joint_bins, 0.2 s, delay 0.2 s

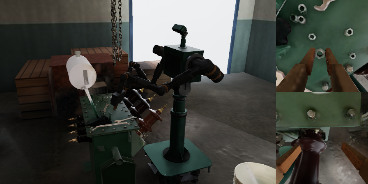R joints 113 -83 72 120 9 -124 -155, 359 -436 43, 28 -1 -96, -4 -100 0, 72. L joints -130 -130 125 -48 4 85 -6, 551 -56 52, 20 -20 -96, -70 -71 0, 16. Camera 986 1678 838, -32 -88 -34, -94 34 0

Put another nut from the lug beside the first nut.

128 128 128 128 128 128 128 255 135 120 133 145 142 117 97 0
